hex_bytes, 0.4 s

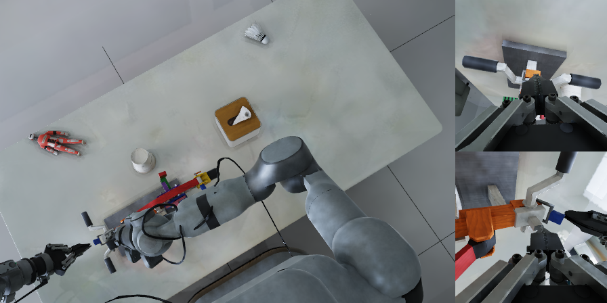R -346 1249 68, -62 78 5, -64 -46 -61, 0. L -400 1266 38, 60 71 37, -65 17 74, 0. Camera 1365, 0 97 24, 100 0 0

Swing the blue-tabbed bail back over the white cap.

800800800800800800FFF7877E3857800800800FFF
